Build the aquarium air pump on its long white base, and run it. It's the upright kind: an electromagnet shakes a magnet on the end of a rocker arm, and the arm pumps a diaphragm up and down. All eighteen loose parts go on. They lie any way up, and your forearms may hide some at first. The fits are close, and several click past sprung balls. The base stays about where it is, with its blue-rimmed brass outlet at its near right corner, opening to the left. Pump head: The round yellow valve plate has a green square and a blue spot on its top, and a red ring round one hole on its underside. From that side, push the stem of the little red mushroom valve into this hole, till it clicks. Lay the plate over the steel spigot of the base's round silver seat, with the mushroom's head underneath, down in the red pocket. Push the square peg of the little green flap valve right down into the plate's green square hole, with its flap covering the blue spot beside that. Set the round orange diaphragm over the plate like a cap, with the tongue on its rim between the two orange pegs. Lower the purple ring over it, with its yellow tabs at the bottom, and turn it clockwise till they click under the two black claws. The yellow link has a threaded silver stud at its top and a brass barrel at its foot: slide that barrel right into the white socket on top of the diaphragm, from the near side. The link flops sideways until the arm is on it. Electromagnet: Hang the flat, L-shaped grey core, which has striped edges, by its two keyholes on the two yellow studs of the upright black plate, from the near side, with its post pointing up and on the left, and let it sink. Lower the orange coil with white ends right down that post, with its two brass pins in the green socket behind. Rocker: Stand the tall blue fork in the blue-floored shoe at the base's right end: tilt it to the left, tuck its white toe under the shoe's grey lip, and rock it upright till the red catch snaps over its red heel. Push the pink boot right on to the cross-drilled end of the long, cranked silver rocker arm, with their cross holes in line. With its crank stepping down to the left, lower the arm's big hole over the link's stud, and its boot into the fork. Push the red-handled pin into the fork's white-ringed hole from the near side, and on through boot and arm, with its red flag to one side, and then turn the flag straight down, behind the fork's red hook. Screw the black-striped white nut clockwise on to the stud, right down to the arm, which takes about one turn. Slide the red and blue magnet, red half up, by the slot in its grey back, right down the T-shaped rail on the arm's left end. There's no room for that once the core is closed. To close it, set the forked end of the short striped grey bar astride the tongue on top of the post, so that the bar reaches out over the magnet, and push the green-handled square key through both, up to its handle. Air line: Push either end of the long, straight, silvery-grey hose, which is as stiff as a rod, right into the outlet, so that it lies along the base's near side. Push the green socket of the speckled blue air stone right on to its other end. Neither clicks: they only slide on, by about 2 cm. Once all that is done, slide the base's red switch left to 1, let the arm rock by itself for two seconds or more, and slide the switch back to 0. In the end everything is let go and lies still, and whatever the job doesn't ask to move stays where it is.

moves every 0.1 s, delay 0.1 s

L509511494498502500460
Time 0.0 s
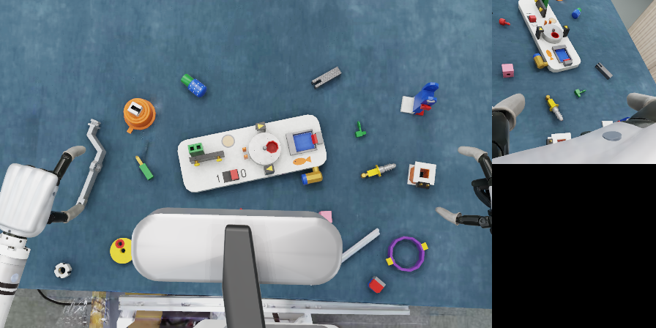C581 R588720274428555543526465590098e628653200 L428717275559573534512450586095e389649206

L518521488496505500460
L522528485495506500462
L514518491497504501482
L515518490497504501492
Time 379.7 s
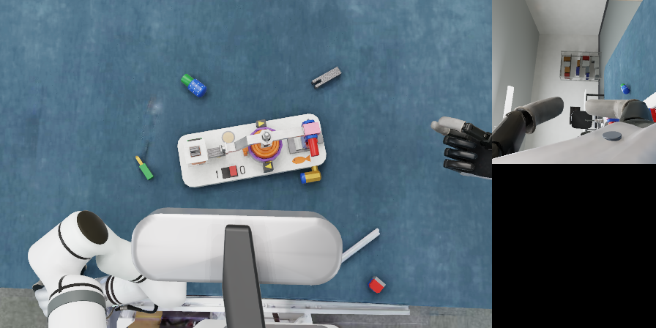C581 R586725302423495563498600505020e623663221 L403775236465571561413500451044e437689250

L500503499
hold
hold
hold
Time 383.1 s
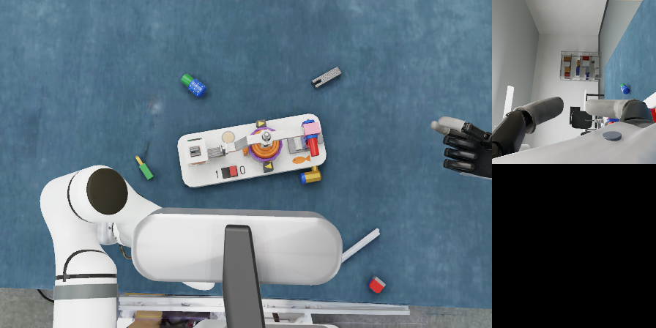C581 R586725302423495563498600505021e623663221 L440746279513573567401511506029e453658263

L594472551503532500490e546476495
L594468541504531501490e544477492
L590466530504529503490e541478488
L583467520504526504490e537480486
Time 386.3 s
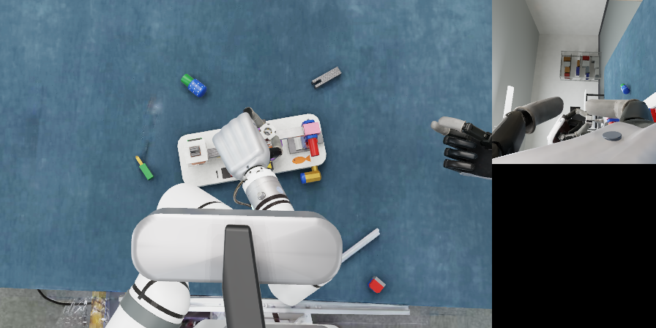C581 R586725302423495563498600505021e623663221 L510734300554571545436500576029e487651254

L500511500
L500507501498500500490
L500503502496499500490
L500500501499499502490
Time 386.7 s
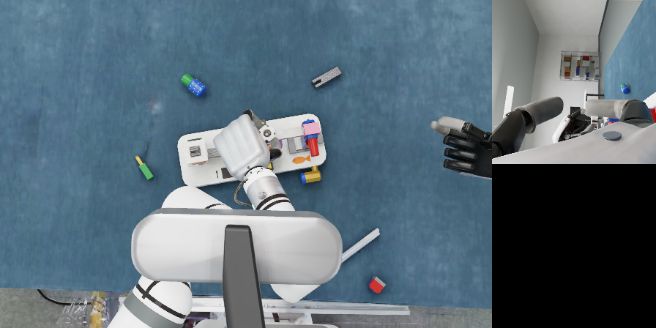C581 R586725302423495563498600505021e623663221 L510738300553573544435501576029e488654253

L502501499503500503490
L500502498505500500490
L498501499505500496490
L497501499499501496490
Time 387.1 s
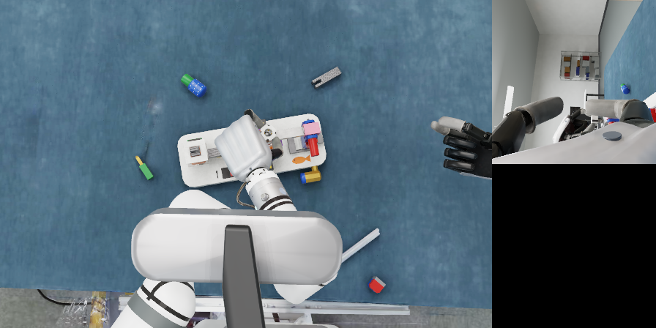C581 R586725302423495563498600505021e623663221 L510738300554569548434498575029e489655253

L497502500494501498490
L500501501495500502490
L502501501497500505490
L503501499502500503490
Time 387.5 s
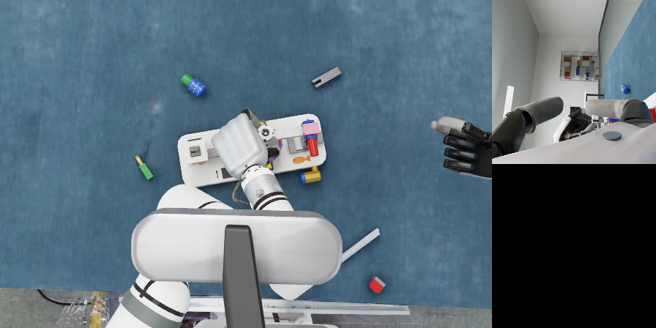C581 R586725302423495564498600505021e623663221 L509738300553573544435501576029e487654254

L501501498505499500490
L499502498502500499490
L499501501
L499502501
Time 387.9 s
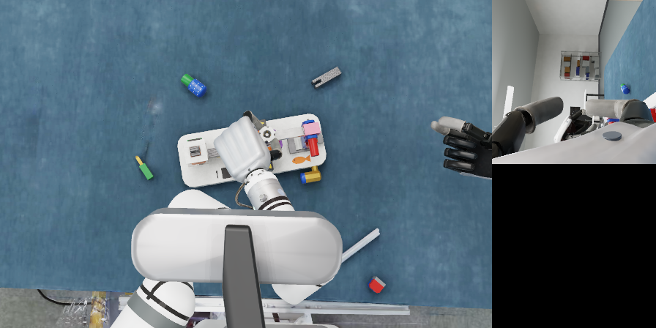C581 R586725302423495564498600505021e623663221 L510739300552572546435499576029e489656252

L500504500
L500504500
L500504500
L500503499
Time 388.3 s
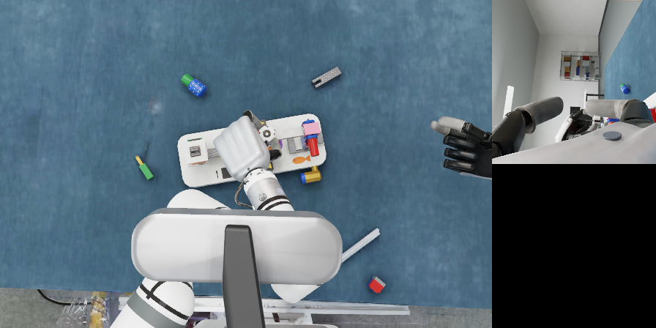C581 R586725302423495564498600505021e623663221 L510740300553572546435499576029e489656252

L500502499
hold
hold
L500503500
L500505499
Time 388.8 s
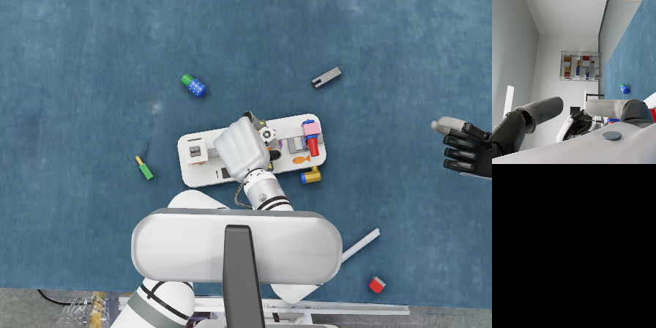C581 R586725302423495564498600505021e623663221 L510741300553572546435499576029e489657252

L500504499
L499503498
L500503497
L500503497
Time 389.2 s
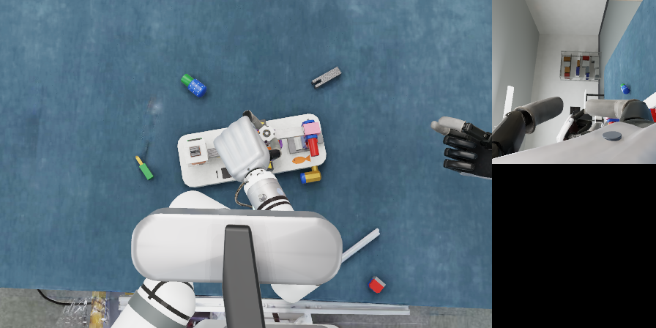C581 R586725302423495564498600505021e623663221 L510741300553571547435499576029e489657252

L500503497
L500503497
L500503498
L500503498
L500503498
L500503498
L500503498
L500503498
L500503498
L500503498498503500490
L500503498498506500490
L500503498498510499490
L500503497499514500490
L500504497499517500490
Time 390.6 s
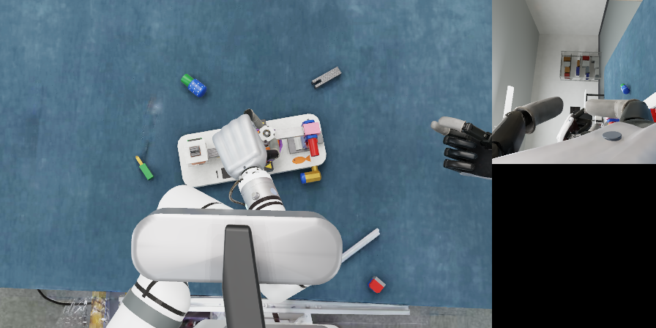C581 R586725302423495564498600505021e623663221 L510741300558571539445499584029e486655255

L500504498499518500490
L499504498498518501490
L499504497498518501490
L499504497498515500490
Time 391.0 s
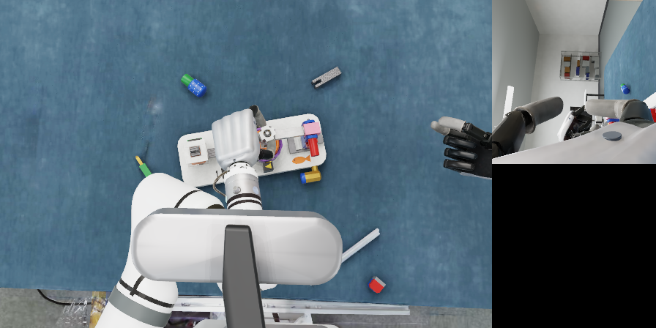C581 R586725302423495564498600505021e623663221 L510741300566571524468499595029e480651258

L498504497498511501490
L499503497499510501490
L499503497499510500490
L498503497498509500490
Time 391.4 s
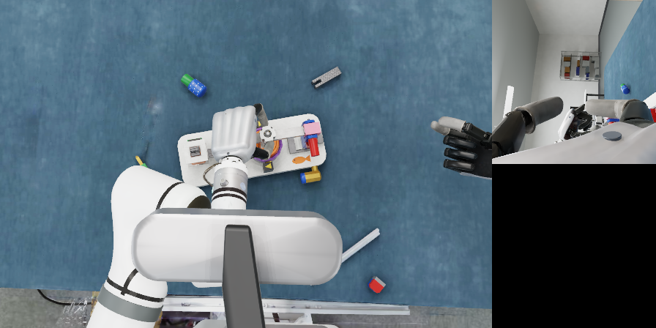C581 R586725302423495564498600505021e623663221 L510741300569571514481499598029e476649259

L498504498498509501490
L499504498499509501490
L499503497499509501490
L498503497499509501490
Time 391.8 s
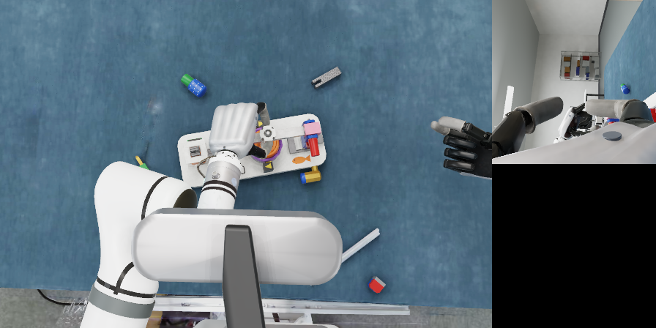C581 R586725302423495564498600505021e623663221 L510741300570571506493499600029e472648261

L498504497498510500490
L498504498498510500490
L497504498499509501490
L497503498499509501490
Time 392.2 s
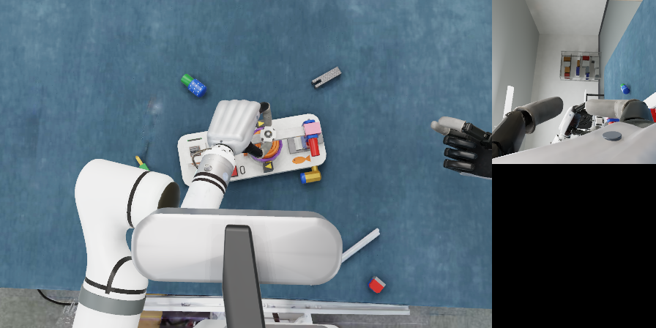C581 R586725302423495564498600505021e623663221 L510741300570571496507499600029e468646262

L498503498499509501490
L498504498499509501490
L498504498499509501490
L497503498499509501490
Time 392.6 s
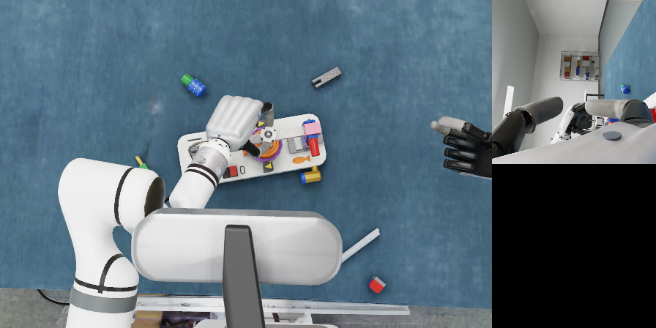C581 R586725302423495564498600505021e623663221 L510741300569571487519499598029e463645262

L497503498499509501490
L498504498499510501490
L498504499499510502490
L497503498499510502490
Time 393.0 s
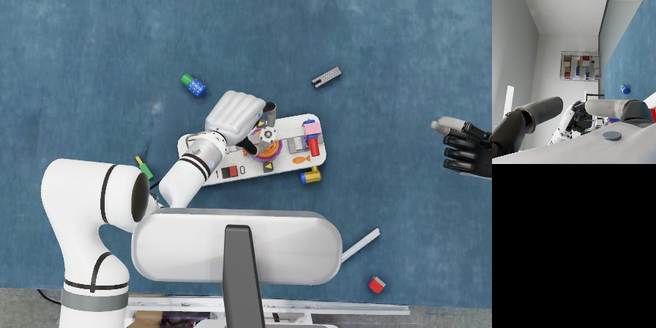C581 R586725302423495564498600505021e623663221 L510741300567571477533499594029e459645263

L497503498499509501490
L497504498500509501490
L498504498500510502490
L497504498499510502490
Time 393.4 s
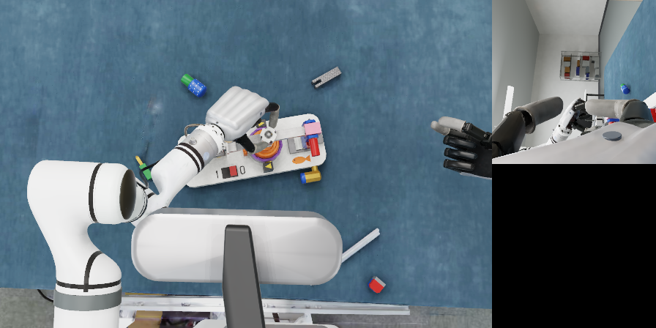C581 R586725302423495564498600505021e623663221 L510741300563571469545499589029e456644263

L497504499499510502490
L497504499500510502490
L496503498500509502490
L496503498500509501490
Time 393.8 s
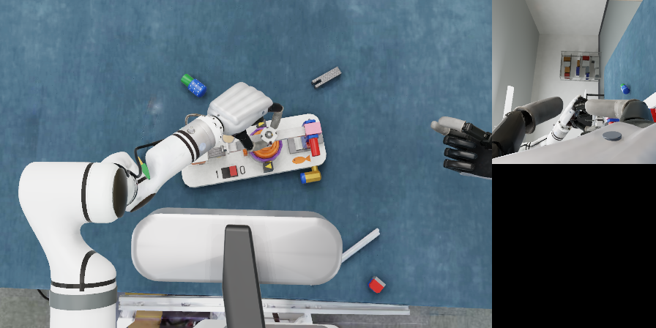C581 R586725302423495564498600505021e623663221 L510741300559571462555499583029e454645263

L497504499500508501490
L498504499500508502490
L498503498500508502490
L497503498500508502490
